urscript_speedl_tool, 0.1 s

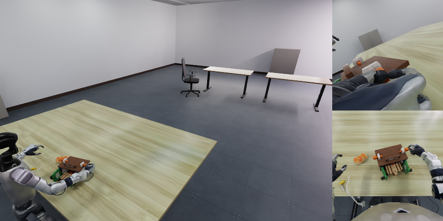R -631 982 1143, -67 -7 74, 66 38 64, 0, tips -8 88 128, -4 102 127, -12 81 87, -26 81 86, -39 85 77. L -1022 894 1208, 62 61 49, 23 -75 62, 41, tips 0 70 136, 0 126 135, 12 82 88, 27 82 88, 40 85 79. Camera 1109, 0 41 91, 100 0 0

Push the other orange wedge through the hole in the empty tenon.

speedl(in_tool([0.021, 0.028, -0.072, -0.02, 0.01, -0.01]), a=5) # right
rq_move(255) # right
set_thumb([0.000, 0.000, 0.000]) # right
set_index([0.000, 0.000, 0.000]) # right
set_middle([0.000, 0.000, 0.000]) # right
set_ring([0.000, 0.000, 0.000]) # right
set_little([0.000, 0.000, 0.000]) # right
speedl(in_tool([0.000, 0.000, 0.000, 0.00, 0.00, 0.00]), a=5) # left
rq_move(130) # left
set_thumb([0.000, 0.000, 0.000]) # left
set_index([0.000, 0.000, 0.000]) # left
set_middle([0.000, 0.000, 0.000]) # left
set_ring([0.000, 0.000, 0.000]) # left
set_little([0.000, 0.000, 0.000]) # left
